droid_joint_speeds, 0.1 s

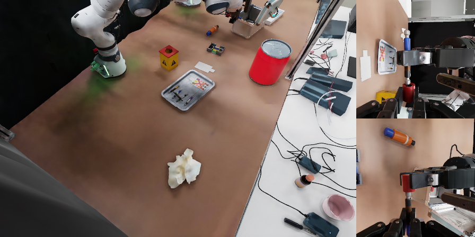R joints -5 48 57 -96 -6 154 -145, 541 58 244, -1 70 -72, -2 72 70, 9. L joints 7 25 -35 -125 -103 120 62, 483 66 246, 4 -99 -10, -1 -10 99, 19. Camera 841 -1129 868, -29 48 -83, 86 52 0

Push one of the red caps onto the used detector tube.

[-0.05, 0.06, 0.07, 0.00, -0.16, -0.02, 0.10, 1.00, -0.02, 0.10, 0.04, 0.15, 0.09, 0.02, -0.07, 1.00]
